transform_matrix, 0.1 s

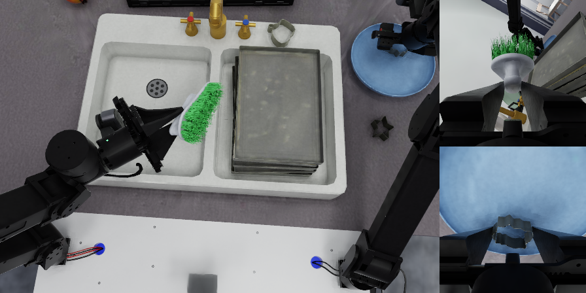R 533 -430 27, 35 -3 -94, 7 100 0, 60. L 232 52 214, 55 -83 4, -36 -28 -89, 23. Camera -14 -32 816, 31 2 -95, 7 -100 1
right matrix: -0.935 0.068 0.348 0.533 0.062 0.998 -0.028 -0.430 -0.349 -0.004 -0.937 0.027; gripper: 0.060
left matrix: -0.751 -0.358 0.554 0.232 -0.481 -0.277 -0.832 0.052 0.451 -0.892 0.035 0.214; gripper: 0.023

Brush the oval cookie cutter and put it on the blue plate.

right gripper: 0.025
left matrix: -0.752 -0.357 0.555 0.232 -0.482 -0.277 -0.831 0.052 0.450 -0.892 0.036 0.214; gripper: 0.000
